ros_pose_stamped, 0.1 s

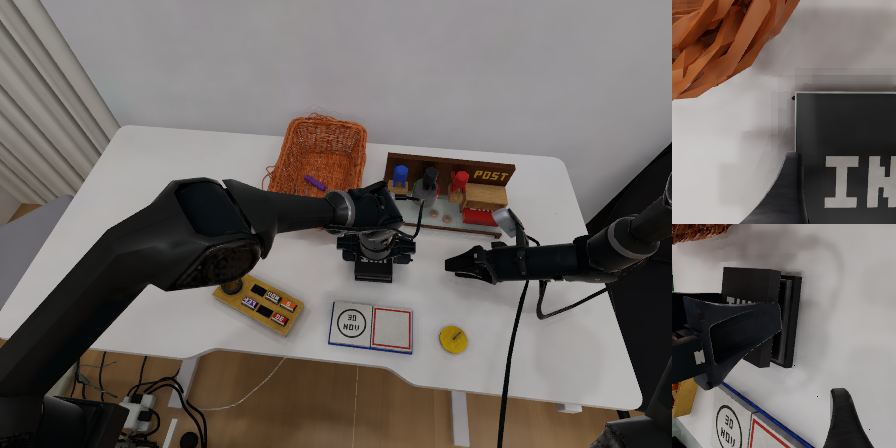R 340 -236 54, 16 78 -61, 18 -63 -75, 37. L 361 -76 34, 23 -3 -97, 1 -100 3, 76. Camera -1 -35 681, 55 6 -83, 10 -99 0
right_pose: {position: {x: 0.3398, y: -0.2359, z: 0.0537}, orientation: {x: -0.896, y: -0.049, z: -0.114, w: 0.427}}
right_gripper: {position: 0.0367}
left_pose: {position: {x: 0.3606, y: -0.0758, z: 0.0345}, orientation: {x: 0.993, y: 0.008, z: 0.117, w: 0.015}}
left_gripper: {position: 0.0758}

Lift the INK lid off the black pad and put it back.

right_pose: {position: {x: 0.3392, y: -0.2345, z: 0.0535}, orientation: {x: -0.895, y: -0.050, z: -0.113, w: 0.428}}
right_gripper: {position: 0.0372}
left_pose: {position: {x: 0.3596, y: -0.0777, z: 0.0346}, orientation: {x: 0.993, y: 0.005, z: 0.120, w: 0.013}}
left_gripper: {position: 0.0629}
